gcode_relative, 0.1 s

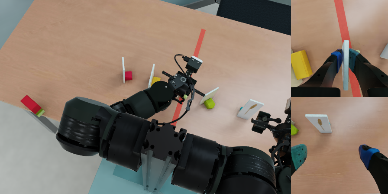R 255 -292 221, 64 -2 -77, -3 -100 0, 74. L 364 1 88, 54 -5 -84, -21 -98 -7, 5. Camera -108 -5 970, 38 13 -92, 33 -95 0

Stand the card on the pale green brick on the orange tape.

T1 G91 G1 X0.0 Y0.0 Z0.0 A0.0 B0.0 C0.0 S74.3
T2 G91 G1 X0.0 Y0.4 Z-2.8 A0.1 B0.1 C0.1 S0.0
